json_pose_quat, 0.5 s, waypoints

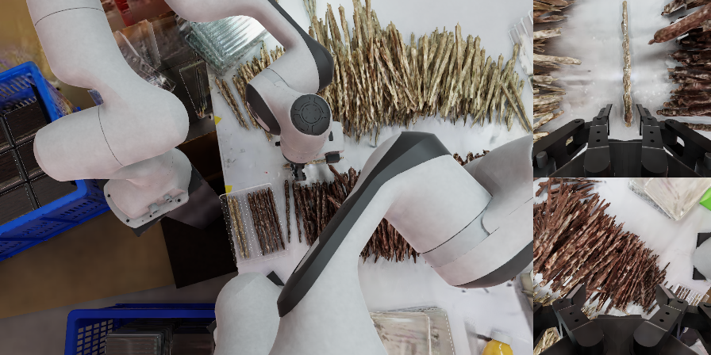R 331 -223 309, -1 -3 -100, -100 0 1, 85. L 270 33 31, -2 1 -100, -55 -84 0, 29. Camera 73 -97 994, 12 14 -98, 77 -64 0
{"right": {"position": [0.331, -0.223, 0.309], "rotation": [0.015, 0.706, -0.708, 0.006], "gripper": 0.085}, "left": {"position": [0.270, 0.033, 0.031], "rotation": [0.000, -0.958, 0.286, 0.009], "gripper": 0.029}}

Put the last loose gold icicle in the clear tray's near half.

{"left": {"position": [0.276, 0.025, 0.032], "rotation": [-0.003, -0.961, 0.278, 0.000]}}
